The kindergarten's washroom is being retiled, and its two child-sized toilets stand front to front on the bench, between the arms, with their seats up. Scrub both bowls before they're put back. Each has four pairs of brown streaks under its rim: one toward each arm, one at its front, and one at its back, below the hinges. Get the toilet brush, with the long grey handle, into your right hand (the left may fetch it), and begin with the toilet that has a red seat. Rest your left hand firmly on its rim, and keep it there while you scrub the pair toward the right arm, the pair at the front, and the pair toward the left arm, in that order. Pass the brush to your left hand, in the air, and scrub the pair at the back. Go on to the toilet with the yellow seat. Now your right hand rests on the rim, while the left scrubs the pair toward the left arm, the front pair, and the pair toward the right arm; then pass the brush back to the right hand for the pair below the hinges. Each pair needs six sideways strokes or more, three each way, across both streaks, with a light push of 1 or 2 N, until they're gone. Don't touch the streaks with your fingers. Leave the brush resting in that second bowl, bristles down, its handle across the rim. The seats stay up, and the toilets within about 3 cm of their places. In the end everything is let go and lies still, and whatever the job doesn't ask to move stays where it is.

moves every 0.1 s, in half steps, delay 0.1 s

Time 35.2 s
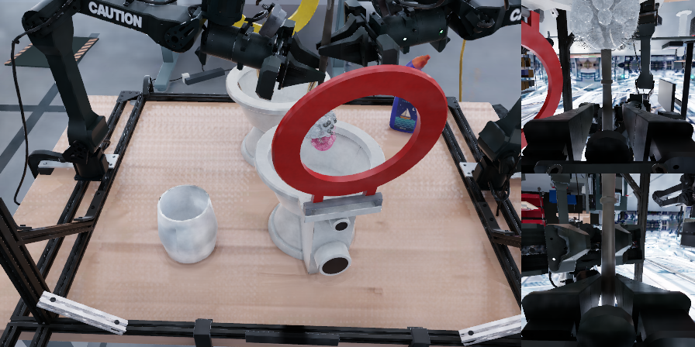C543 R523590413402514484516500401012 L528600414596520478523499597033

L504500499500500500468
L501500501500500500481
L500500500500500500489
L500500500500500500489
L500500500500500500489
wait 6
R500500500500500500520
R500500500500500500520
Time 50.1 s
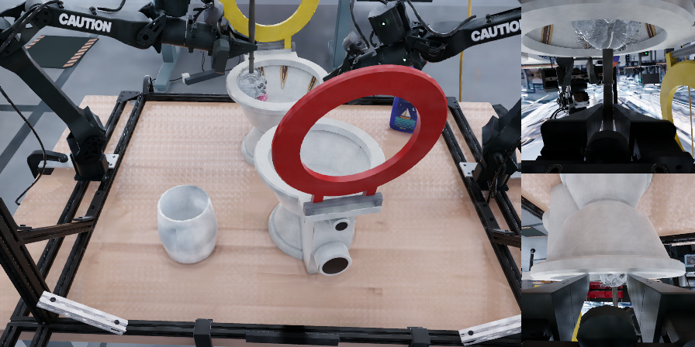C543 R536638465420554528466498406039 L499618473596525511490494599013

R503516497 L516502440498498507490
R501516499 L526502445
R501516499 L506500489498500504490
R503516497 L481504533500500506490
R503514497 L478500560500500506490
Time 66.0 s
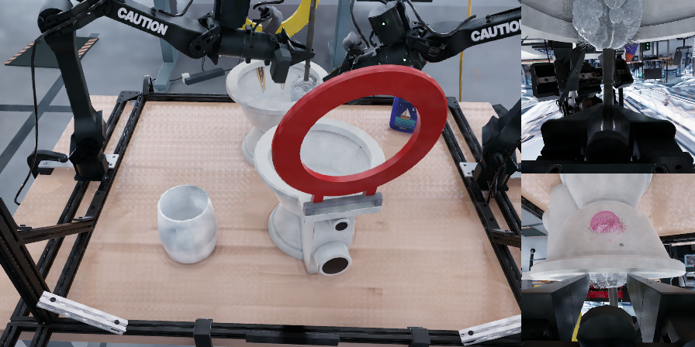C543 R535638465420554528466499406039 L530619470597520512489494599012

R503516497 L498500564502500496490
R503516497 L484500560502500496490
R503516497 L474500555502502496490
R503516497 L497500511500500494490
R503516497 L519498467
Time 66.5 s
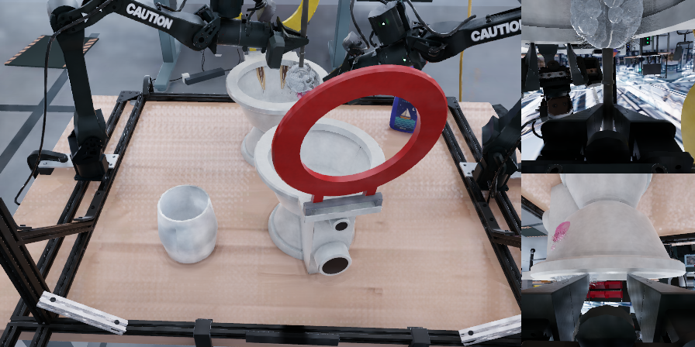C543 R535638465420554528466499406039 L527618483598515512489495599012

R503516497 L522500438500500494490
R503516497 L512500436
R503516497 L498502438500502494490
R503516497 L488498441
R507492496 L471490470495500497490
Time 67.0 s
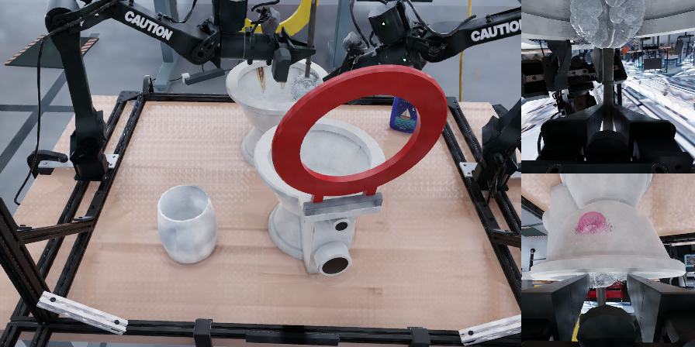C543 R535638465420554528466499406039 L529618467599511511490493599012

R509466495 L459476502492500497490
R500418494502498506500 L448450517493492498490
R488374495507498517500 L443426508494488500490
R473346494510496529500 L452422500497486500490
R465338494512494535500 L463432498497486500490
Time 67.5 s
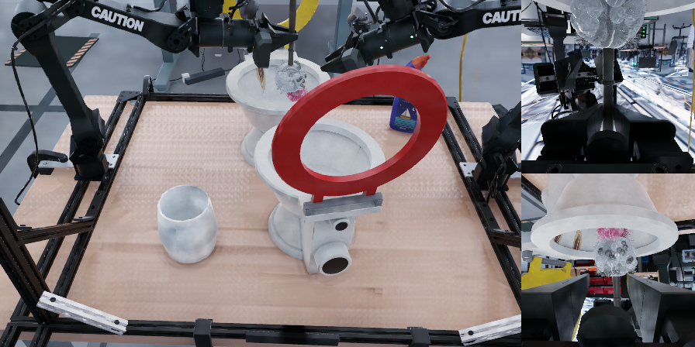C543 R534618464417548528468499405039 L518605468598510517483499598012

R459334493513494539500 L482464498500492500490
R458336495513494539500 L494486500
R466364495511496530500
R473394494510498523500
R486448496505498512500
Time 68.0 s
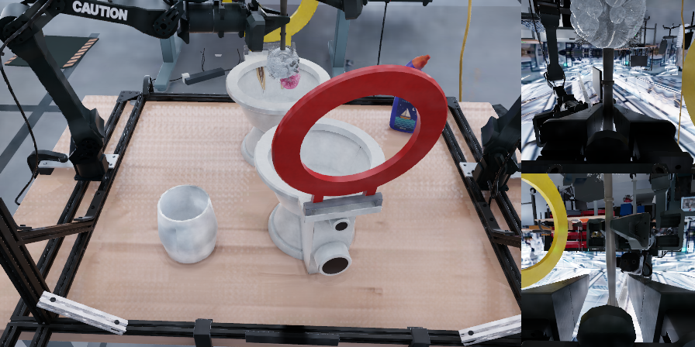C543 R524581463406519528472499404039 L515600468597510521479499598012

R494484500
hold
hold
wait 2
R489500502
R480502507
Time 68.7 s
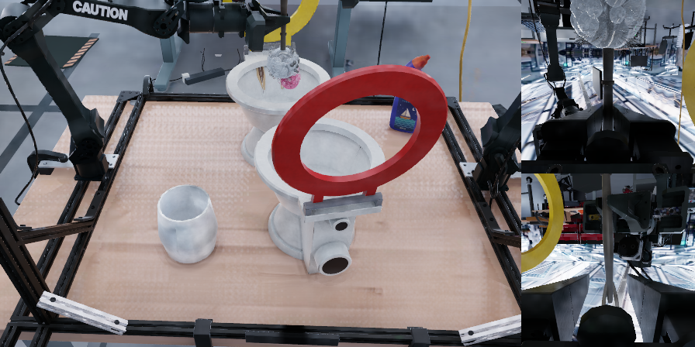C543 R523579463405517528472499404039 L515600468597510521479499598012

R461506511
R450506516
R451506514500500500495
R458504513501502501495
R471502510501500501494
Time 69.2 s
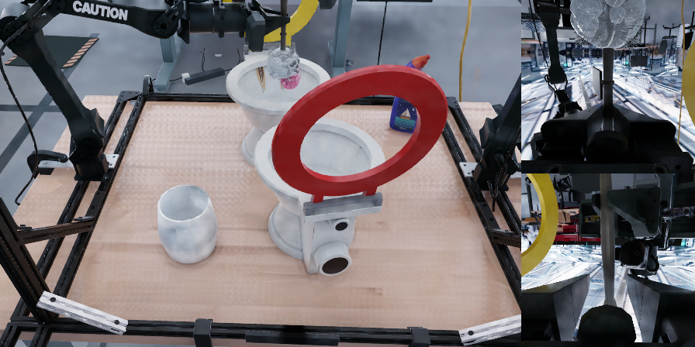C543 R512581466405517527472499404035 L515600468597510521479499598012

R480504507
R490502504500500500466
R496500501500500500467
R500498500500500500481
R500498500499500501488
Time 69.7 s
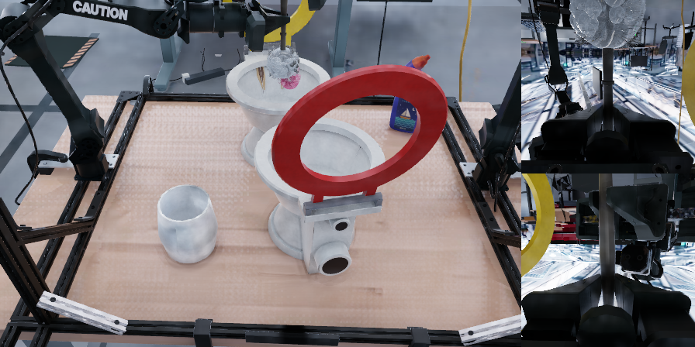C543 R510582467405517528472500404013 L515600468597510521479499598012

R500500500500500500488
R500500500500500500488
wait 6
L500500500500500500521
L500500500500500500521
L500500500500500500517
hold
hold
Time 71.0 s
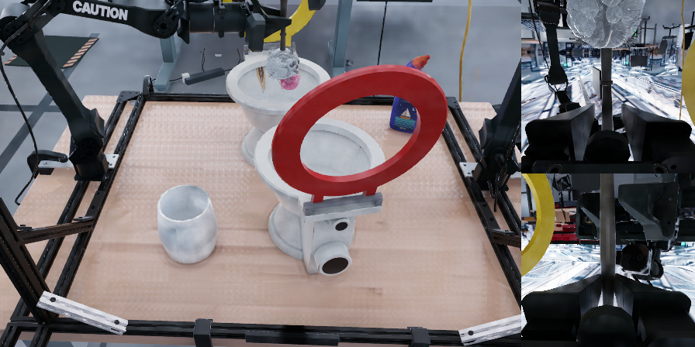C543 R510582467405517528472499404013 L515600468597510521479499598032

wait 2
L486500496
L472498493
R500512500506494500490 L443500484499500501508
R499522499513488499490 L422504476498502504508
R499548499524472497490 L409518458498506507505
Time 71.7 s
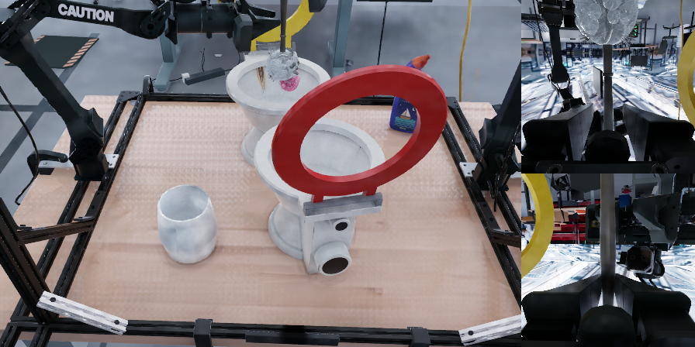C543 R509584467404516524476503403013 L505599465597511521479499598039

R499568499533462498490 L404532446497508508500
R497570511531464499490 L402546435495512510500
R496564522524472500490 L401550431497516511500
R496544538513484499490 L402554429497520508500
R495534545504494499490 L402552429498524504500
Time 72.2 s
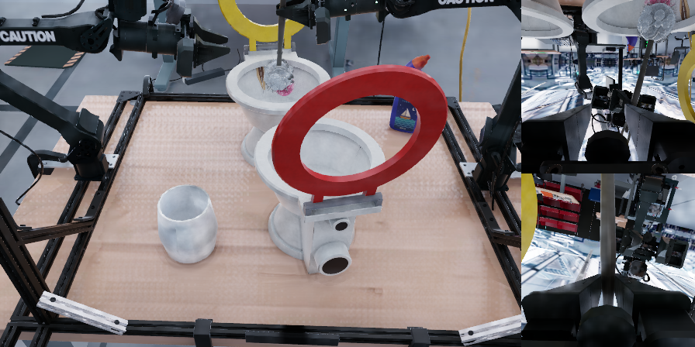C543 R509600471401514502502523403012 L480609449598518508492500600040

R496514541 L418544441499522501500
R497506532 L433536452497518500500
R499498520 L462520472499512499500
R498498513 L482510486
R500498506 L495500497
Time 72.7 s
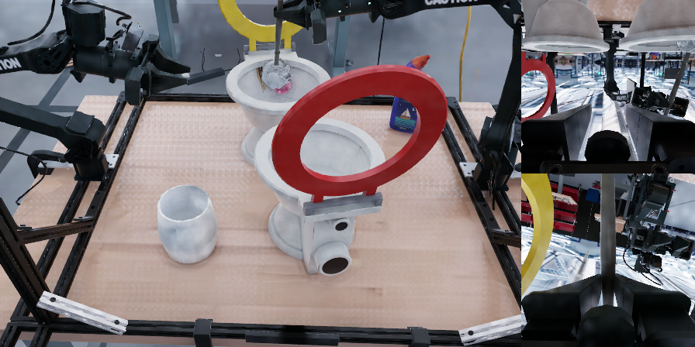C543 R508602478401514502502522403012 L465615439599516494505502600040

hold
hold
hold
R520500504
R538500509501502501490
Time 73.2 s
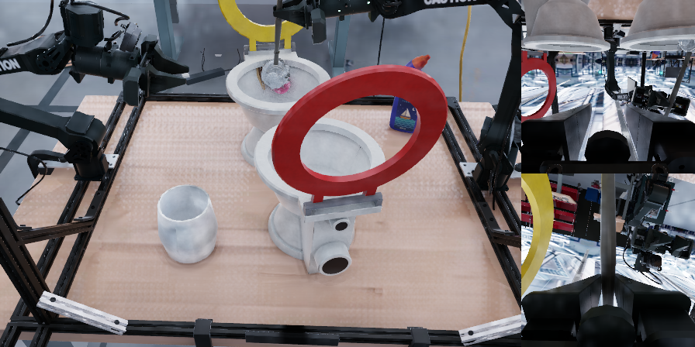C543 R509602479401514501502522402013 L465615439599516495505501600040

R549502501
R550502490
R506500500501504499490
R459498515
R434498510
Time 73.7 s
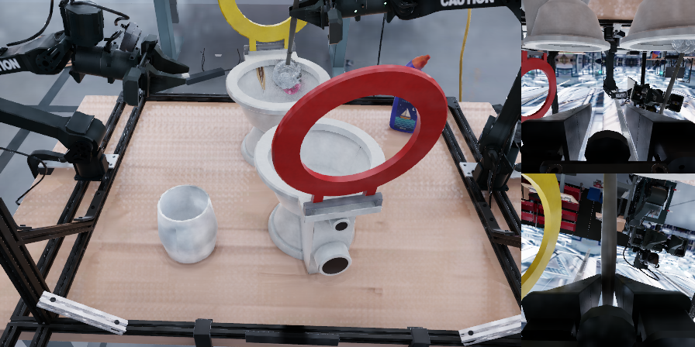C543 R513601479401514503500523403013 L465615439599516495505501600040

R431496500500502503490
R434498483
R441498473499504501490
R489500497
R534498520
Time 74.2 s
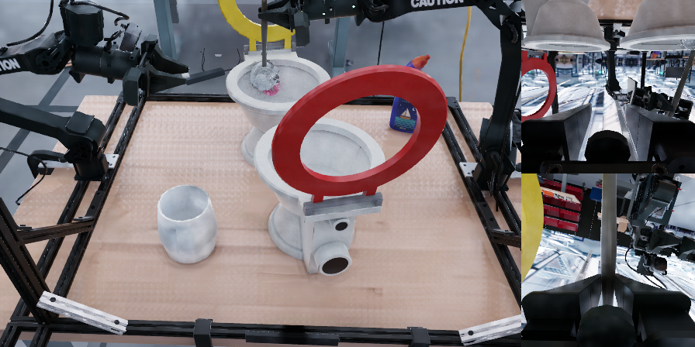C543 R500602476401514505498523403013 L465615439599516495505501600040

R565502528500502500490
R569504514
R568502498500504500490
R566502487
R514500498501504501490
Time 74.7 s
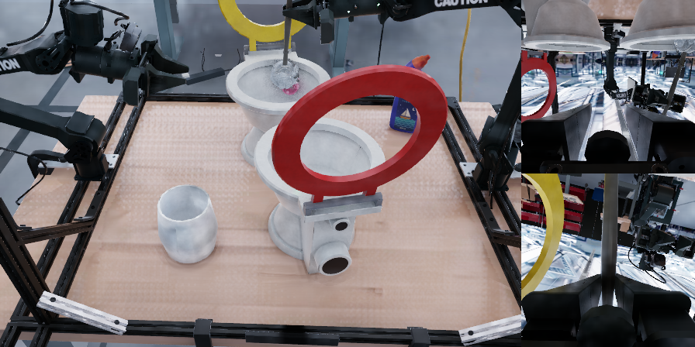C543 R517602478401513507496522403013 L465615439599516495505501600040

R462498515
R434496510
R429498499500504500490
R434498483
R441500475499504501490
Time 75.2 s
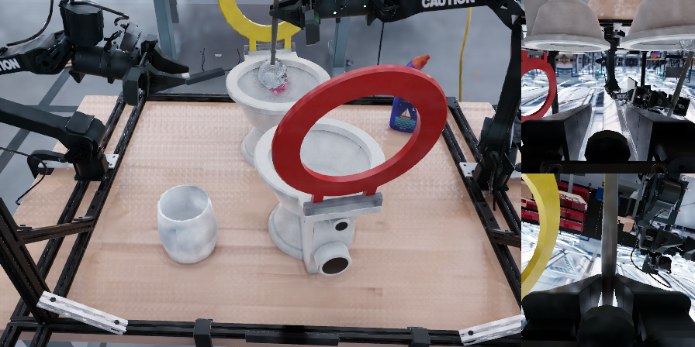C543 R503602478401513509494523403013 L465615439599516495505501600040

R489500497
R536500522
R564500526
R570502513500504500490
R568502495
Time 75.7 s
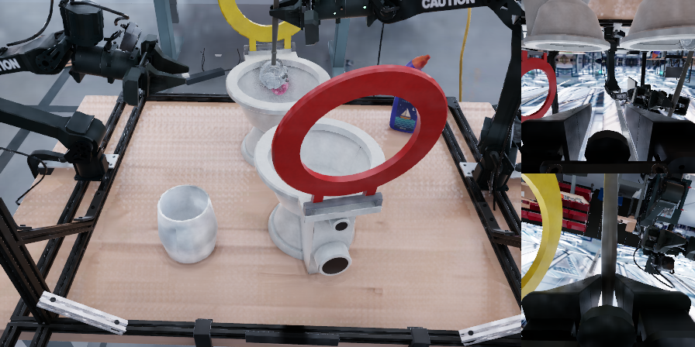C543 R510602480401512511492522403013 L465615439599516495505501600040

R565502485
R511502498
R462498515501502501490
R436498512
R431496500499504501490
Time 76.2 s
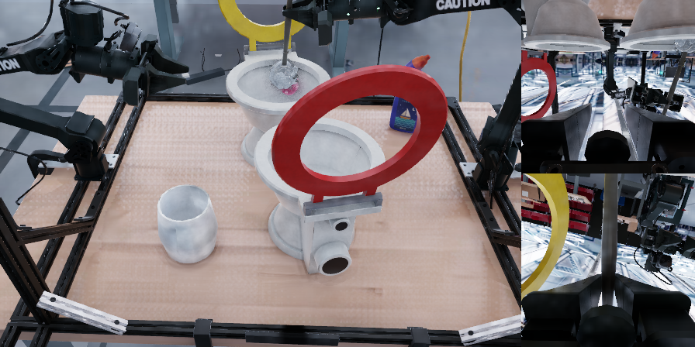C543 R510602480401511512491523403013 L465615439599516495505501600040

R434496483
R441498475499504501490
R489500497
R534498520
R565502525500504500490
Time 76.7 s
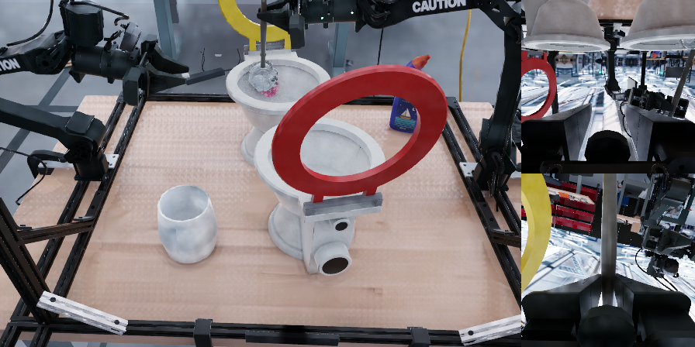C543 R503602479402511514489522403013 L465615439599516495505501600040

R570502513
R567504497
R563502487
R513500496501502501490
R464498514
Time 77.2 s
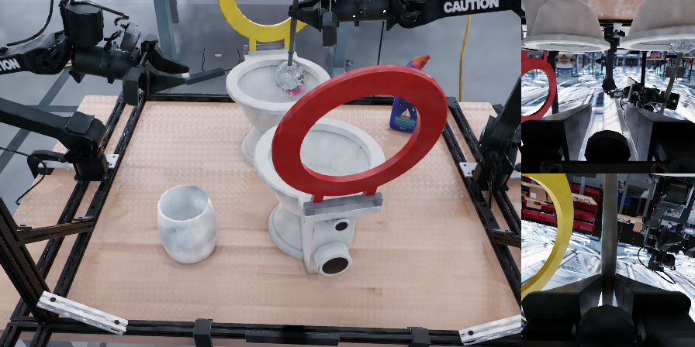C543 R517601479402511516487522403012 L465615439599516495505501600040

R434498510500504500490
R431496500
R436498485499504501490
R441496475
R489500497
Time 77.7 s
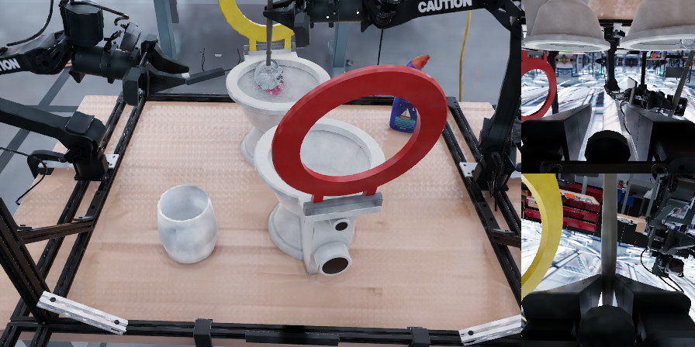C543 R500602477402510518484522404012 L465615439599516495505501600040

R534500520501502501490
R564504526
R570500513500504500490
R570502497
R565502485
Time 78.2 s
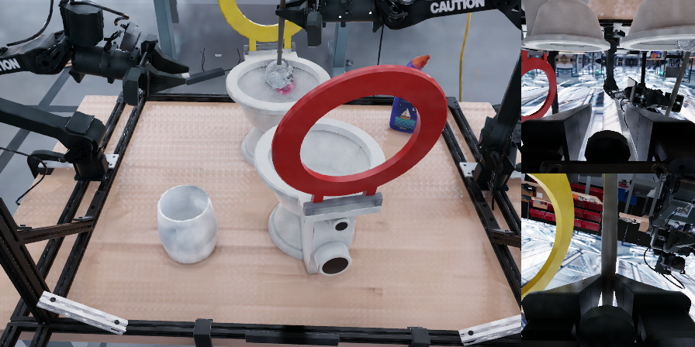C543 R513601480403510520482522404013 L465615439599516495505501600040

R525502467
R488498454
R473494446
R475494445
R486496469
